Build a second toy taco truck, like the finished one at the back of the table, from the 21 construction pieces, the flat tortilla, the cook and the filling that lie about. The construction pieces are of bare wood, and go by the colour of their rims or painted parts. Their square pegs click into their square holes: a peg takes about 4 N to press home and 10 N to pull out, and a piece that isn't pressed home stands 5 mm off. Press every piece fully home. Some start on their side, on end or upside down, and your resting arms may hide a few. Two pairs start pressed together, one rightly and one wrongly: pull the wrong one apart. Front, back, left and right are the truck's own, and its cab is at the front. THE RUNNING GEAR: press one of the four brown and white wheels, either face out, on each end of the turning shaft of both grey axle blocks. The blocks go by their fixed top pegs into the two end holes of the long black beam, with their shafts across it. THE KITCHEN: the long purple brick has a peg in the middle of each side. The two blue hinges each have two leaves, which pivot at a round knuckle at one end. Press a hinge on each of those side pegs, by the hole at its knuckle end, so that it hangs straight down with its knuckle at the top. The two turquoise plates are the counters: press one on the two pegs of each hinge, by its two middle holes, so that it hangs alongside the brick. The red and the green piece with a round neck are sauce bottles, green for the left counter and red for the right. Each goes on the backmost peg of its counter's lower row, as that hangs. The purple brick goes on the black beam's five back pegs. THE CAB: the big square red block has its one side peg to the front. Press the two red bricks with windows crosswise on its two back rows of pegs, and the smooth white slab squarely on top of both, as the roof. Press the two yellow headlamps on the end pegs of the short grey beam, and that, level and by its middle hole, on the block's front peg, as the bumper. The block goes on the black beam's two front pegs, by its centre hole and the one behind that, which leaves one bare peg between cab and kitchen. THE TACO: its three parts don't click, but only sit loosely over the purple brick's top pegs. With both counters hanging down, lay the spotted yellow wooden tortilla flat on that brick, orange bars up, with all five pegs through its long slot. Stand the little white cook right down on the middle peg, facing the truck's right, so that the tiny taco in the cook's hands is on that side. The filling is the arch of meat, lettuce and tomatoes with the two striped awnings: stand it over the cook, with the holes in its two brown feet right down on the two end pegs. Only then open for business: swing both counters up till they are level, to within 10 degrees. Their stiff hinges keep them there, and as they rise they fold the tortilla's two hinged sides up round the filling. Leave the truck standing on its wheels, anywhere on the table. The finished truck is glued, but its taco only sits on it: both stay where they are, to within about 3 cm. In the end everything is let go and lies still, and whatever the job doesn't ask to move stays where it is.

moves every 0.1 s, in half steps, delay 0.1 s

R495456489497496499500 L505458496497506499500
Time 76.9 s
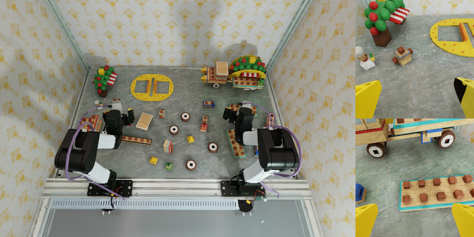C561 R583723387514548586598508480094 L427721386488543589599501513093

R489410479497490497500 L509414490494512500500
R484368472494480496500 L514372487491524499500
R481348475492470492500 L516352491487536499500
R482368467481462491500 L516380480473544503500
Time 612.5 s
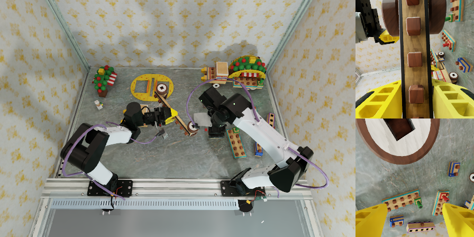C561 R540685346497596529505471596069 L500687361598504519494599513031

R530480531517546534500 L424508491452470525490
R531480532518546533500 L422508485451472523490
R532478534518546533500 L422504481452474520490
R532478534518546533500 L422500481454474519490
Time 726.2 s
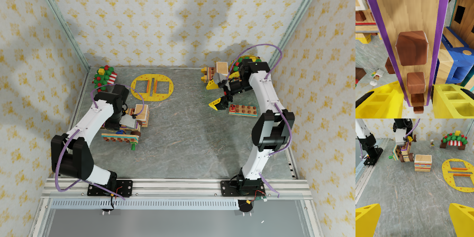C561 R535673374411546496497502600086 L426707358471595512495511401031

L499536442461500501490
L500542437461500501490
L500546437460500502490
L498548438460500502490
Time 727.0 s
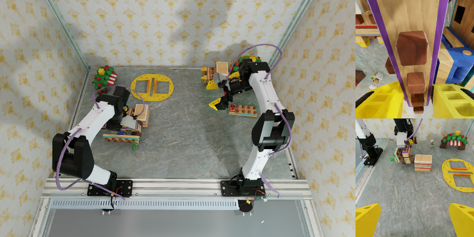C561 R535673374411546496497502600086 L426711359471595513495512401031

L498536438460500502490
L498532440460500502490
L498530438460500502490
L498528438461500501490
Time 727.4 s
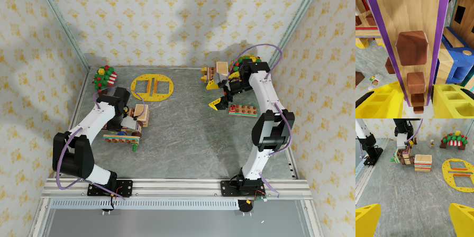C561 R535673374411546496497502600086 L426712359471595512495511401031

L498528438461500501490
L498524438463500500490
L497516441466500501490
L493506442470500502490
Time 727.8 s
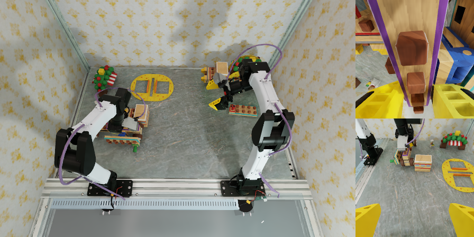C561 R535673374411546496497502600086 L427715358472596507495506400031

L491502447476500504490
L491500454480500504490
L491498463483500505490
L492498471486500504490
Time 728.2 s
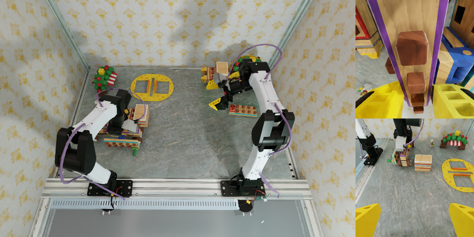C561 R535673374411546496497502600086 L427716354472596501495499400031

L496496480490500502490
L497496488
L498498496
hold
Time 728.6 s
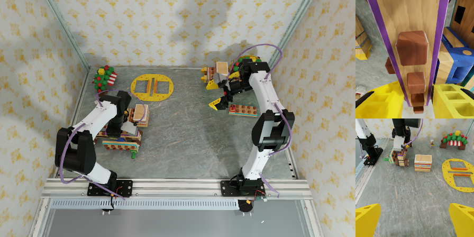C561 R535673374411546496497502600086 L426716351471596496495494400031

hold
L502498504
L502498504
L500498504
L500498504
L500498504
L502498504
L502498504
L502502504
L502506504
L502508504
L502508504
L502508504
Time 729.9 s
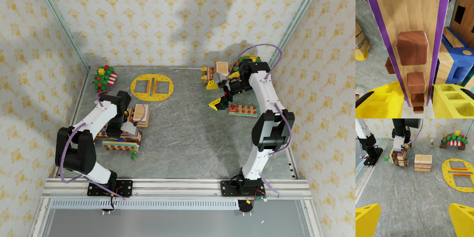C561 R535673374411546496497502600086 L426716351471596495495493400031

L502510504
L502510504
L502510504
L502508504
L502508504
L502508504
L501508502
L500508500
L500504500
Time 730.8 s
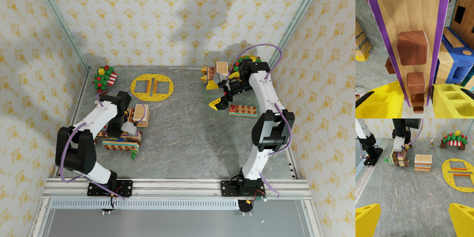C561 R535673374411546496497502600086 L426717351471596495495494400031

hold
hold
hold
hold
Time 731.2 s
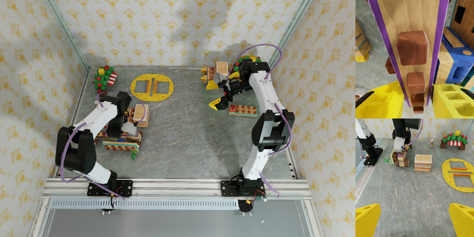C561 R535673374411546496497502600086 L426717351471596496495494400031

hold
L494492500501498502490
L487486501502498506490
L487486501502498506515
L489486500502498506515
L489486500502498506514
L489486500
L491486499
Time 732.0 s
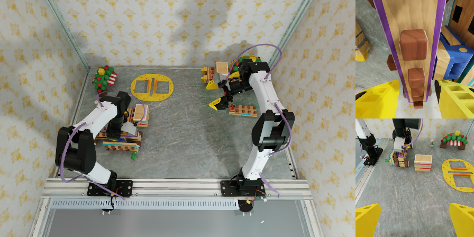C561 R535673374411546496497502600086 L426717352471596496495494400045

L491486499
R521512487494512496500 L500466500
R539522475489526489500 L507446501
R558530462483538485500 L515432500
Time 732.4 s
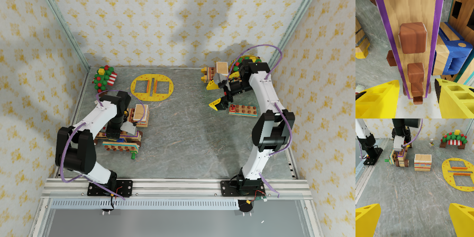C561 R537675374412547497499505600086 L425715352469595496495494400045

R562522461488542481500 L521430493
R561522465488544481500 L515440485496498484500
R560530468485544480500 L507448482496498469500
R564536471483544479500 L494462481496500454500
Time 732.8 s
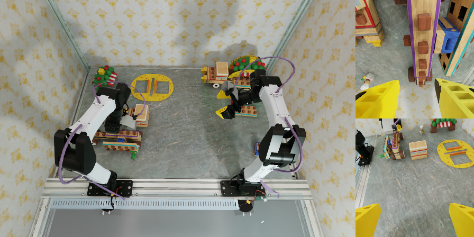C561 R546679366416554511521513597086 L427705354471596499496498400045

R564538471483544479500 L490472482494502446500
R565540468483546479500 L493492488497508441500
R565540464483546479500 L500506494498512438500
R565540464483546479500 L510522498501514436495
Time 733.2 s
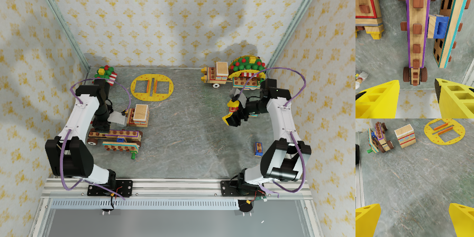C561 R556684360425563523543519588086 L420701352492600497502497400045

R566540466482544477500 L520534500503514436495
R566542466480544478472 L531532502502514449500
R568544465480544478472 L534524508504514464500
R569544462480546478485 L532516515505512476500
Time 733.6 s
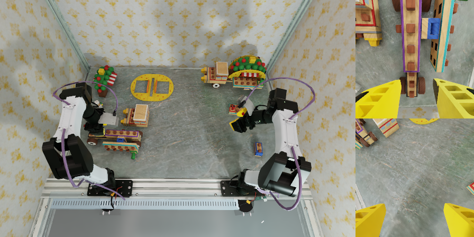C561 R566690354438572532564523573066 L418703350514599496500496400041

R569544462482546477500 L525516513504508483500
R569544462482544477500 L521518513503504486500
R569546462482544477500 L520518511503504486500
R569548462480544478500 L515516511502502488500
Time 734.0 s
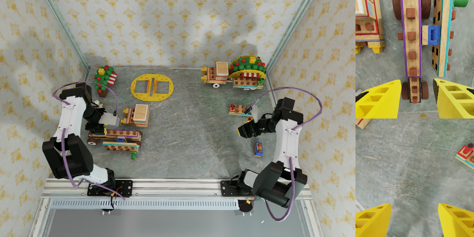C561 R576696348453580537581523554059 L419703351519598497497497400041

R569548462479544476500 L510508509501502493500
R571546461479546476500 L505504507
R571546461481546475500
R573548463481546475500
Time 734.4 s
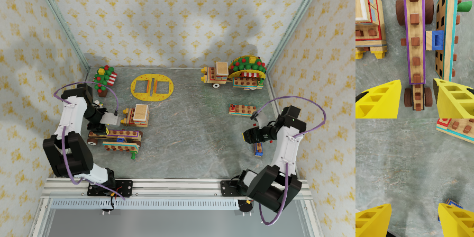C561 R585703342468588536592520532059 L421705352523597497495498400041

R573550463481546475500
R574552464480546474500
R571550468483544475500
R556534478488532477500
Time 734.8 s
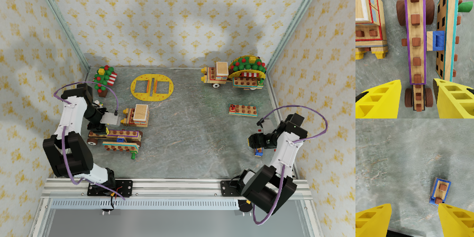C561 R594710336483593532599515509059 L421705352523597498495499400041

R548532486489528479500
R542530491491526480500
R539534490490526482500
R535532491491524484500
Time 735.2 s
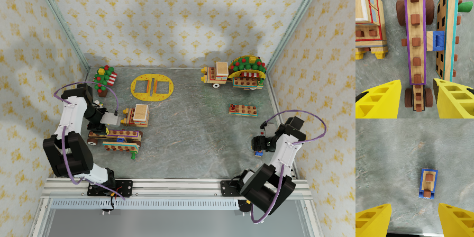C561 R600715333493596527600508495059 L421705352523597498495499400041

R530524494494518485500
R525522498497514488500
R518522501498508490500
R517524504499506492500
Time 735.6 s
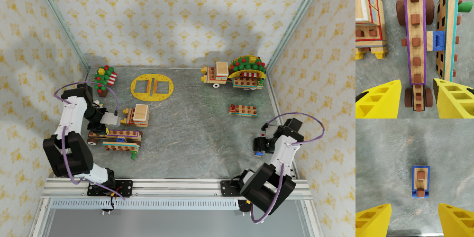C561 R602718332499597525599504488059 L421705352523597498495499400041

R515526505497504493500
R513526505497504493500
R512520503499502492500
R512512502499502492500
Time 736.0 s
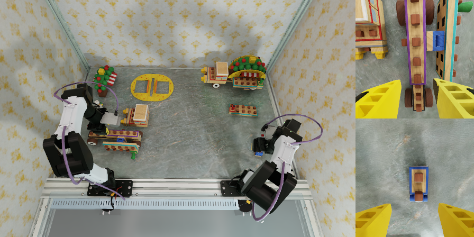C561 R603721333499597524599504486059 L421705352523597498495499400041

R510508502500502494500
R509508501500502494500
R509508501498502494500
R506508500498502494500
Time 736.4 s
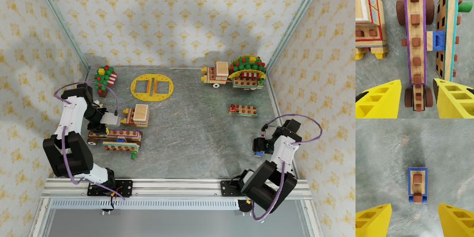C561 R603721333500597525599503486059 L421705352523597498495499400041

R506506500
R504504498
hold
hold
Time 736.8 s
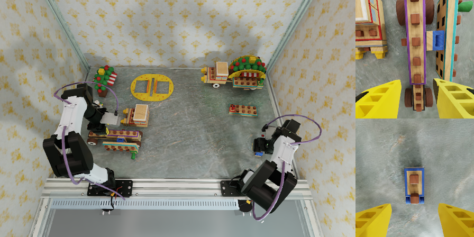C561 R604722333503597524599501484059 L421705352523597497495498400041

hold
hold
hold
R499520507
R500536511
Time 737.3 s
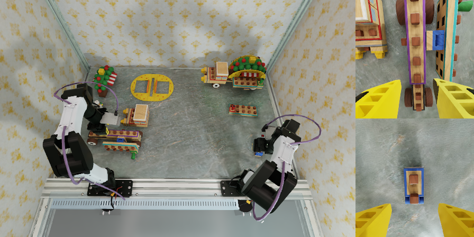C561 R604723333503597524599501485059 L421705352523597497495498400041

R502544514
R507534517
R511524521507500495500
R510518519507500495500
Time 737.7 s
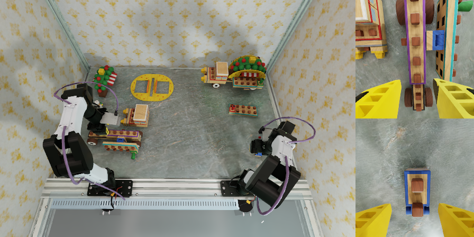C561 R603729334501598522599502485059 L421705352523597497495498400041

R509518516
R505516513
R505514511
R505512511
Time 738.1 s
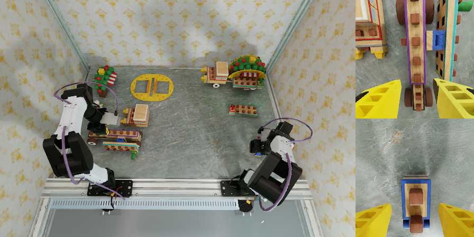C561 R604733335502597523599502486059 L421705352523597497495498400041

R507514510
R505510507
R504504505
R504498505
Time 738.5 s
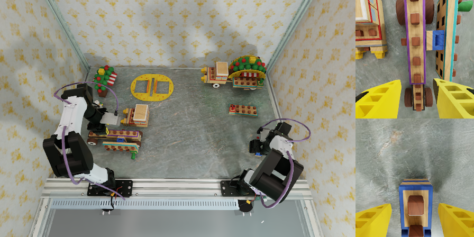C561 R604735336502597524599502485059 L421705352523597497495498400041

R502498506
hold
hold
R503498501500500500460
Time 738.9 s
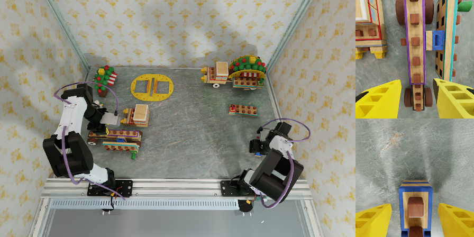C561 R604735336502597524599501485059 L421705352523597497495498400041

R503498501500500500460
R503498501500500500461
R501498502500500500471
R501498502500500500471
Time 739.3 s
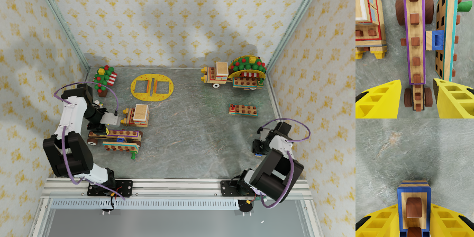C561 R604735336503597524599501485031 L421705352523597497495498400041

R503498501500500500471
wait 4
L504512500
L508522499
L509528501
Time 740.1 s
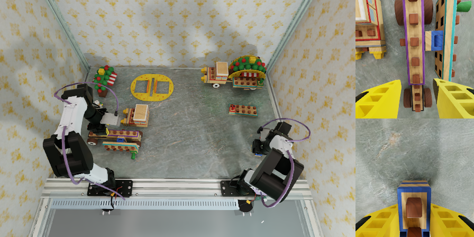C561 R604735336503597524599501485031 L421706351523597496495497400041

L505518513
L505514522511498500500
L504512524511498500500
L506516524511498500500
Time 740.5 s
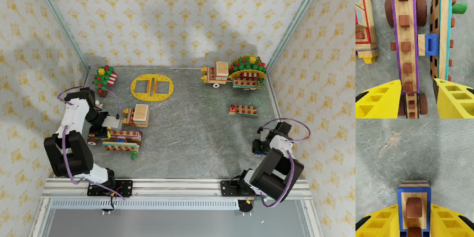C561 R604735337503597524599501485031 L422709349524597492495493400041

L506516524511500500500
L508518525511500500500
L506514526510500498500
L506510524510498498500
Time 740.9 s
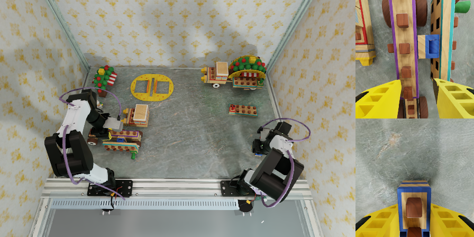C561 R605735337503597524599501485031 L423712349524597492495493400041

L504504524510498498500
L505502522510498498500
L505500522511498500500
L505500522510498498500
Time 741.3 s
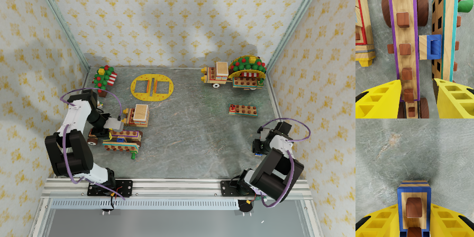C561 R605735337503597524599501485031 L423713349524597492495493400041

L504500520508500499500
L504500514506500498500
L504498509
L504498505
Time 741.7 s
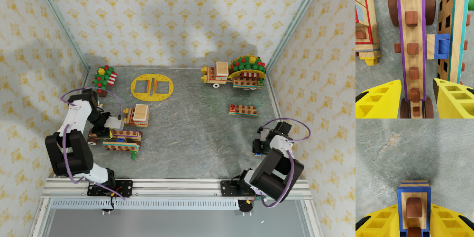C561 R605735337503597524599501485031 L423713351523597496496497400041

hold
hold
hold
hold
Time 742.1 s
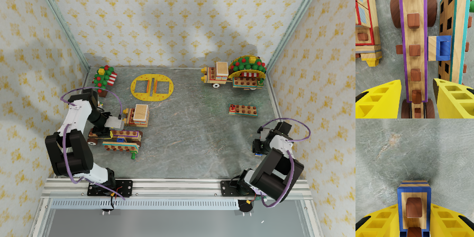C561 R605735337503597524599501485031 L423713352524597496495497400041

hold
L501500502
L503500501
L503506503
L504512500
L504516500
L504520498
L503522497
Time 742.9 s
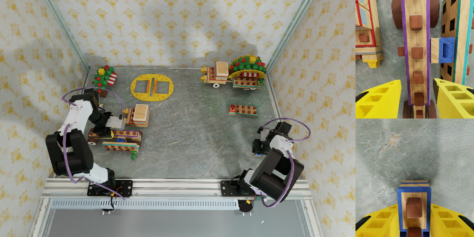C561 R605735337503597524599501485031 L424714352524597497495498400041

L503522497
L505520496
L505520496
L505520496
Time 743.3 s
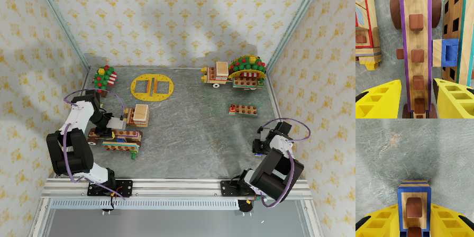C561 R605735337503597524599501485031 L425716352524597497495498400041

L502520495
L502514495
L500510496
L500508496
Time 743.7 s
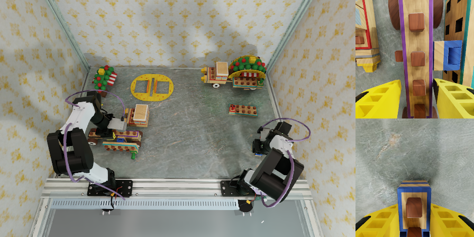C561 R605735337503597524599501485031 L425718352524597497495498400041

L502508495
L502508495
L502506495
L500504496
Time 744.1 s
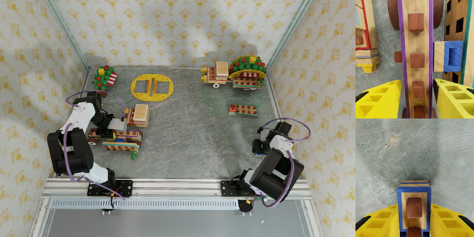C561 R605735337503597524599501485031 L425718352524597496495498400041

hold
hold
hold
hold
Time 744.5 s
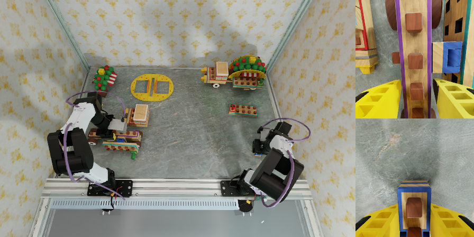C561 R605735337503597524599501485031 L425719352524597496495497400041

L500500500502500499460
L500500500502500499460
L498500501502500499469
L498498501502500499469
